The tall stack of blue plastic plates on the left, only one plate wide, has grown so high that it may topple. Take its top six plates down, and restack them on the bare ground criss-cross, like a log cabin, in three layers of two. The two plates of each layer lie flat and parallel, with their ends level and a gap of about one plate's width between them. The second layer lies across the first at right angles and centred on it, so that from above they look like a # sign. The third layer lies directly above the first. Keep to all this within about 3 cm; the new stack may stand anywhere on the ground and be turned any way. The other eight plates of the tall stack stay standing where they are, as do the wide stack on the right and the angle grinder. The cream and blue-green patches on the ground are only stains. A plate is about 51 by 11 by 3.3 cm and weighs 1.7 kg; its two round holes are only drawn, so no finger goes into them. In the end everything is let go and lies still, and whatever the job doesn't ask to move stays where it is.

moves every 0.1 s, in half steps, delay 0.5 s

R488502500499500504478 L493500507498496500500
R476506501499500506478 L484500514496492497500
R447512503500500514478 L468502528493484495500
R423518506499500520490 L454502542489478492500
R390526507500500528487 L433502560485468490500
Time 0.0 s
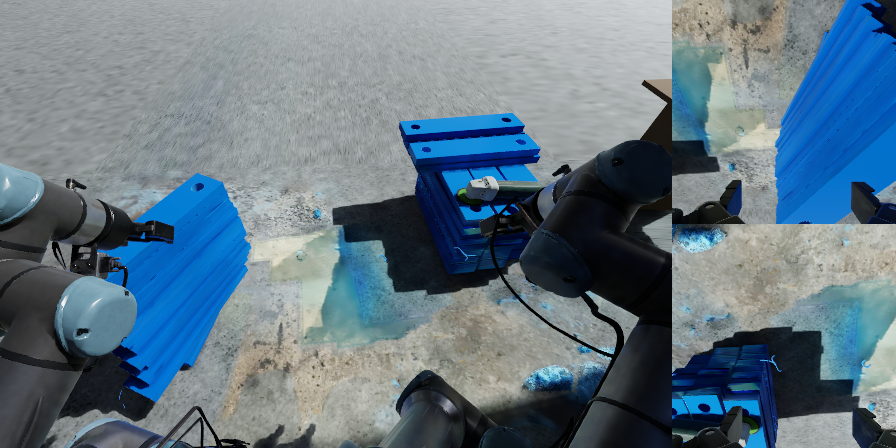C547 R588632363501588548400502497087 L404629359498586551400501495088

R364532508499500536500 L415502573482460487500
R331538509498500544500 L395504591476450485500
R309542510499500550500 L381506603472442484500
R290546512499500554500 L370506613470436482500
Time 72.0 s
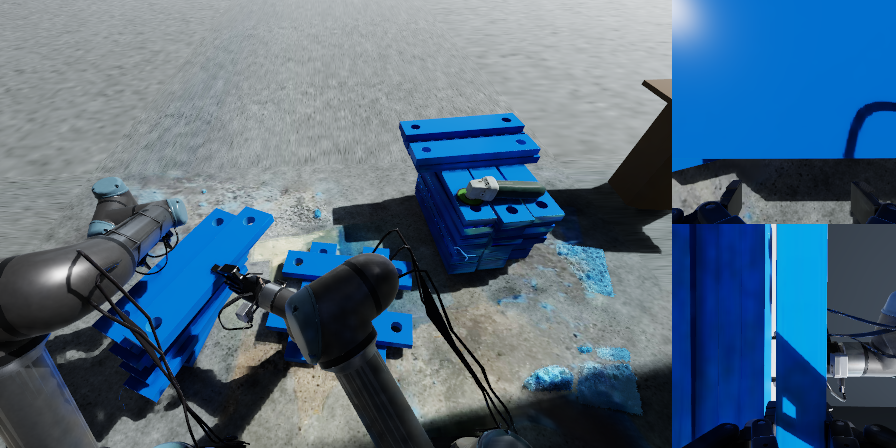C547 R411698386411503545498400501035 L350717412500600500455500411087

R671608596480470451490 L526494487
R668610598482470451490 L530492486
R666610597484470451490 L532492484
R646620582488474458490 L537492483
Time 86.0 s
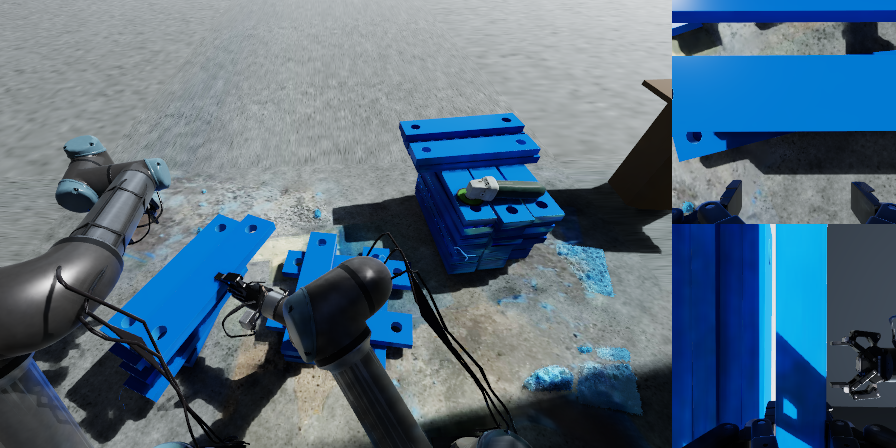C547 R412706385411502545498400501035 L350687414500600500455500411087

R718552542486482470490
R718550542488482470490
R718550542488482472490
R718550542488482472490
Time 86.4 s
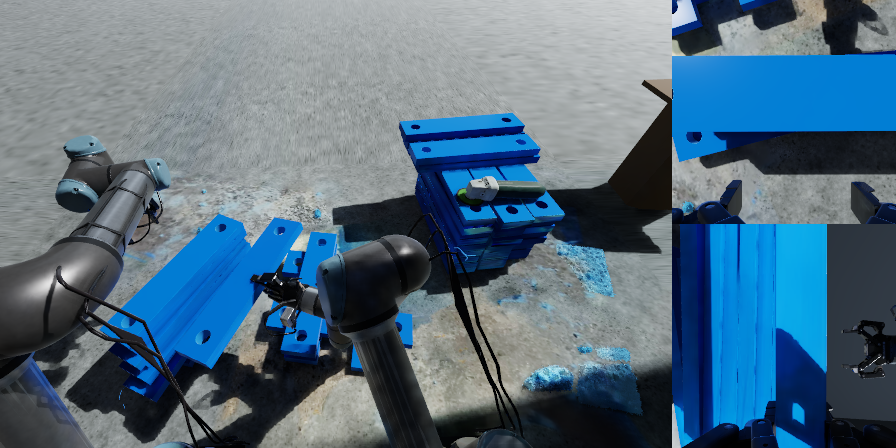C547 R438710386409513539488401504035 L350687414500600500455500411087

R717550540488482472490
R717550538490482472490
R719552538490480472490
R727554539490480470490
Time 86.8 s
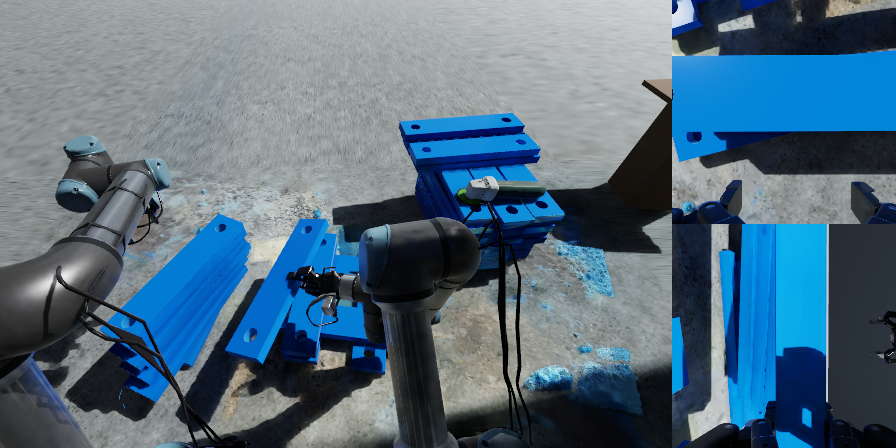C547 R464717392409528532474404508035 L350687414500600500455500411087

R735556540490478468490
R721572536490480470490
R704588530492482473490
R651604518493486481490
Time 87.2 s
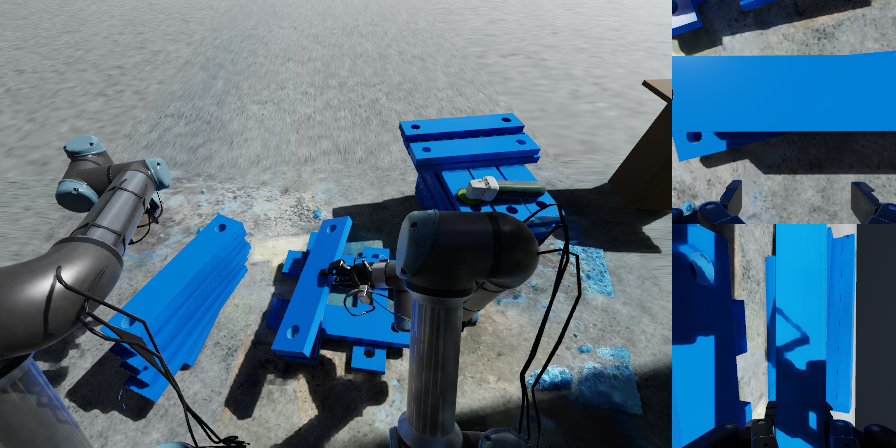C547 R486722397411539526463408509035 L350687414500600500455500411087

R598612507495490489490
R552608501495494495490
R525596497
R511578495
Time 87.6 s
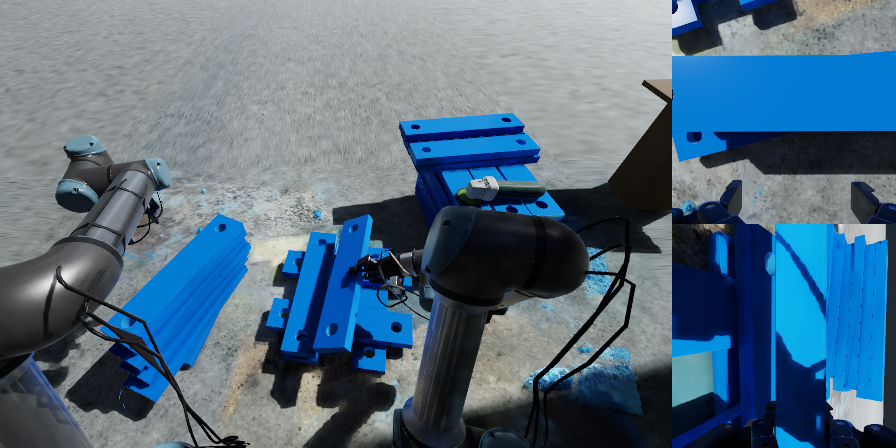C547 R514729404416551518449414509035 L350687414500600500455500411087

R503564496
R501546496
R499530496
R499520496
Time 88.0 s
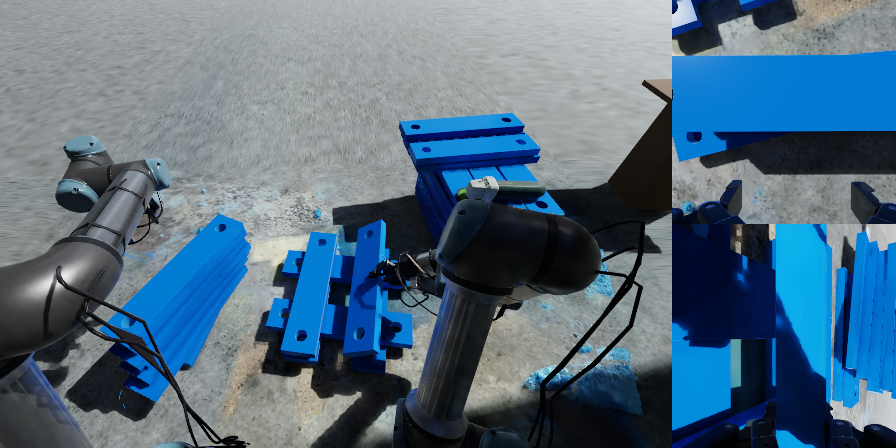C547 R528741406419557513443418508035 L350687414500600500455500411087

R497512494
R497508494
R497506494
R497506494
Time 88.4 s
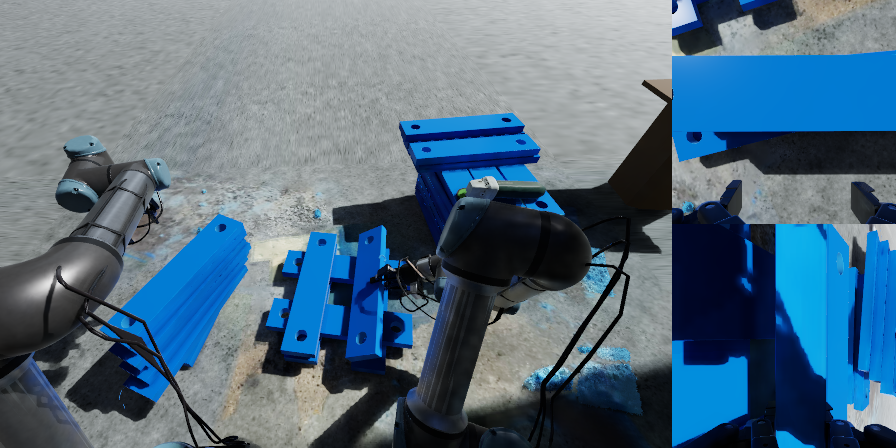C547 R529749406419558512443418508035 L350687414500600500455500411087

R497506494
R497506494
R497506495
R498504498
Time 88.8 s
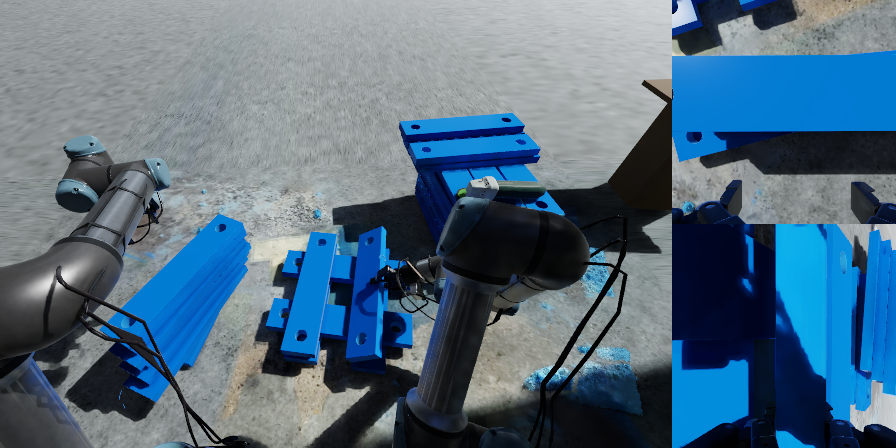C547 R530750406419558512443418508035 L350687414500600500455500411087

hold
hold
hold
hold
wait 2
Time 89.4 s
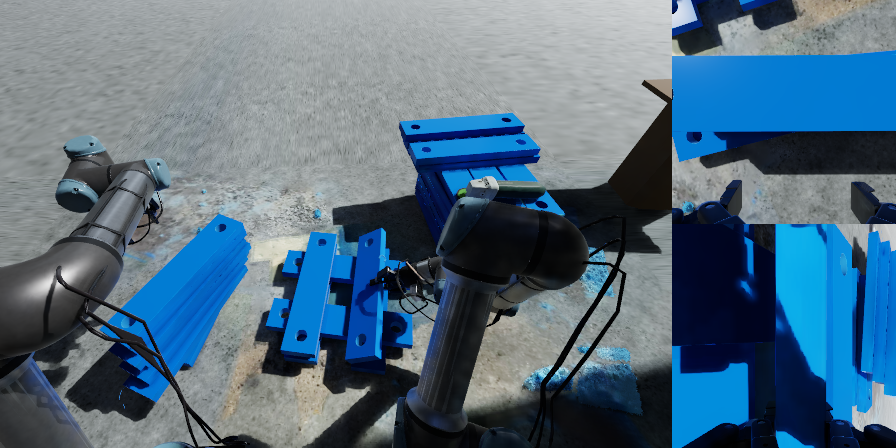C547 R529751405419557512443418509035 L350687414500600500455500411087

hold
R500498502502500500531
R500498500502500500531
R500500500502500498531
R500502500500500498531
R504514499500500498529
R509526495498500498513
R513538494
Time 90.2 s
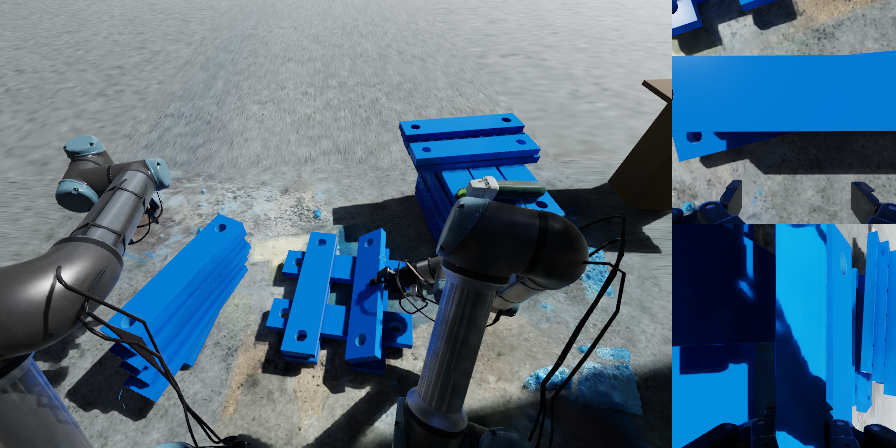C547 R529751405419557512444418509035 L350687414500600500455500411087

R517548494
R519552493
R521554493
R529546492
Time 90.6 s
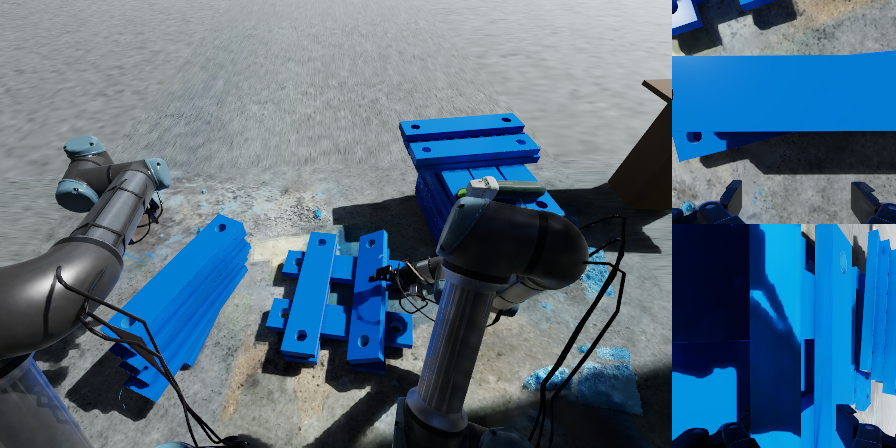C547 R529751406419557512443418508066 L350687414500600500455500411087

R540538491
R548526488
R554518487
R552502487
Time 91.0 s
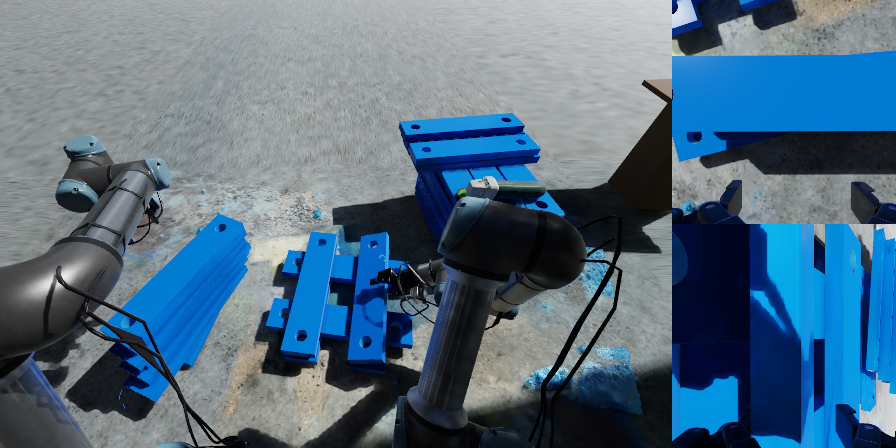C547 R531755406419557512443418508066 L350687414500600500455500411087

R550486489
R540454491
R531424492
R525388491
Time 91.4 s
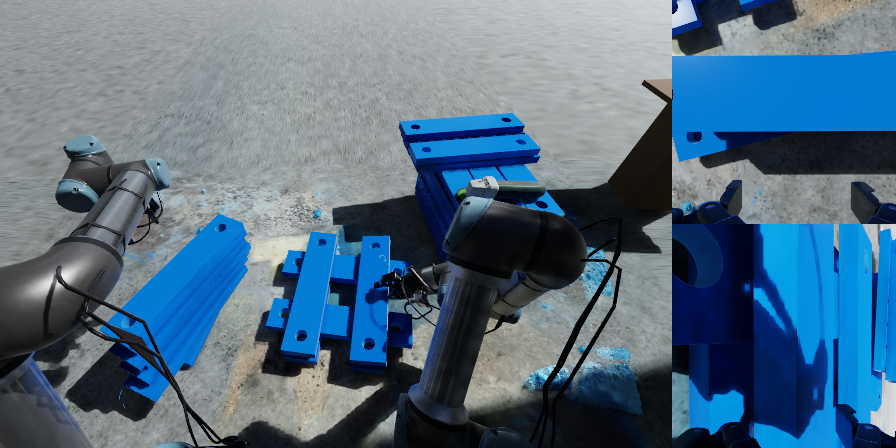C547 R535759405419557512443418508066 L350687414500600500455500411087

R521360491
R519340491
R519330491
R517342490
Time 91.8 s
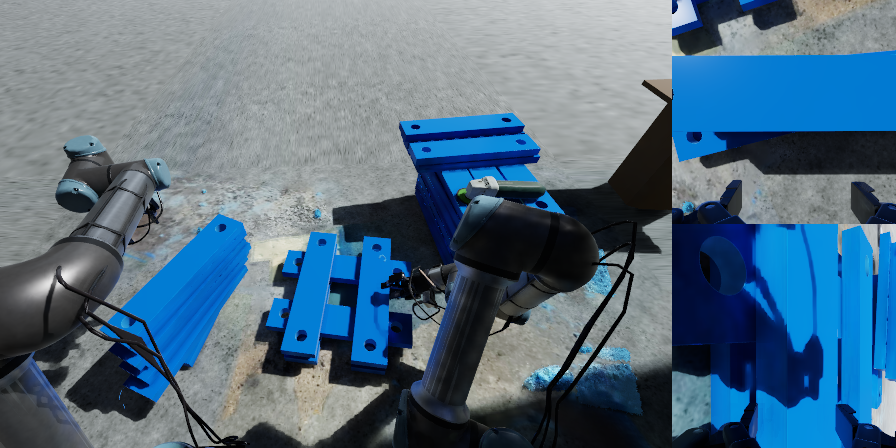C547 R541758404419557512443418508065 L350687414500600500455500411087

R515354492
R513384494
R511408493
R507440495
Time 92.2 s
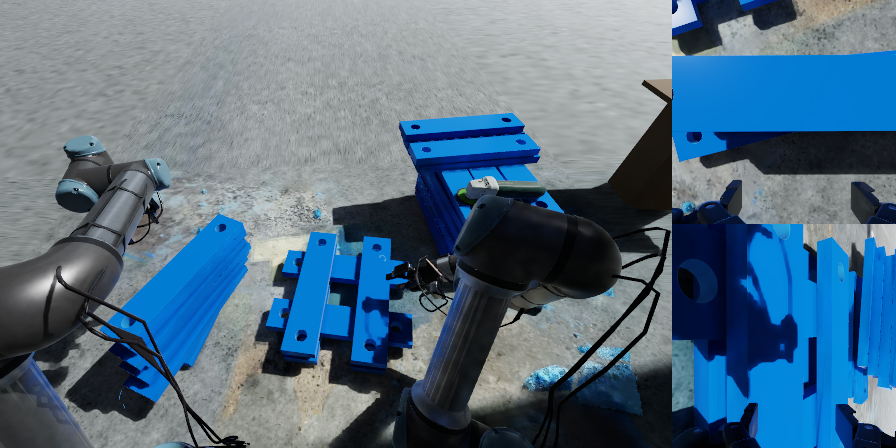C547 R544742404419557512443418508065 L350687414500600500455500411087

R505464495
R503482494
R503494494
R503500496
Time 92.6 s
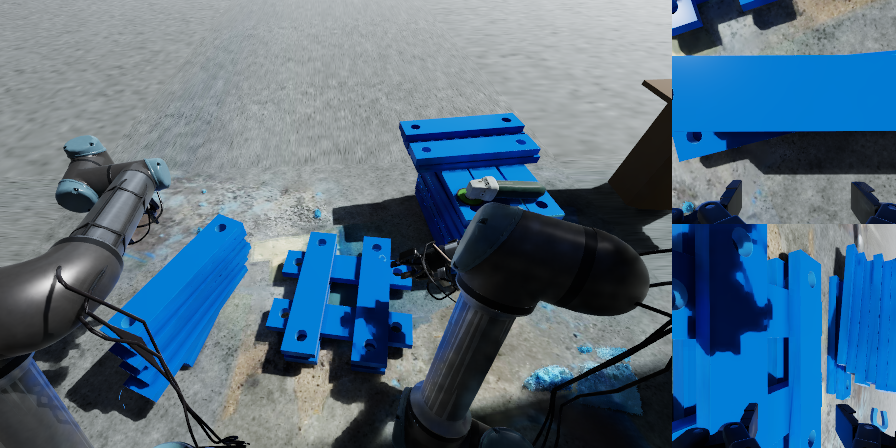C547 R546724404419557512443418508065 L350687414500600500455500411087

R501502496
R501502496
R501502496
R501502496
